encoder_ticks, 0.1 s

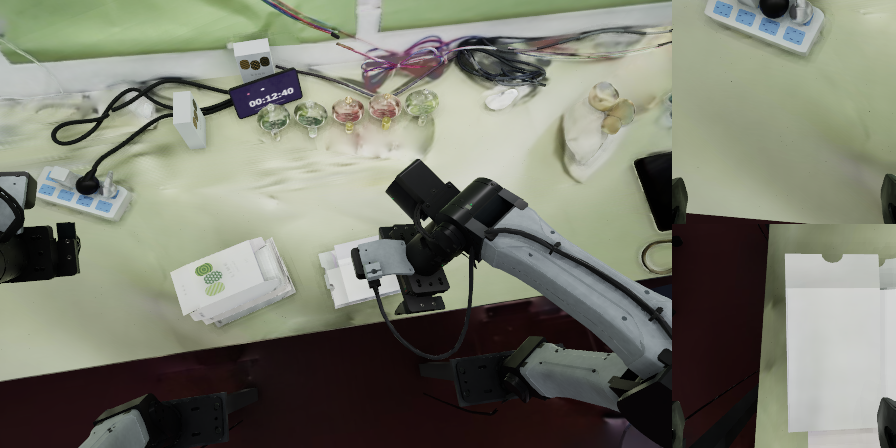R joints 34 84 65 -67 -25 -59, 172 -105 136, -19 39 -90, 98 10 -16, 94. L joints 14 72 81 -72 -5 17, 270 393 251, 41 19 -89, 1 -98 -20, 94. Camera 62 3 809, 31 -4 -95, -14 -99 0
2441,2999,2788,1281,1759,1382,94,2206,2870,2967,1230,1993,2246,94

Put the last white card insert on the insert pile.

2428,2951,2824,1245,1759,1366,94,2206,2870,2967,1230,1993,2246,95
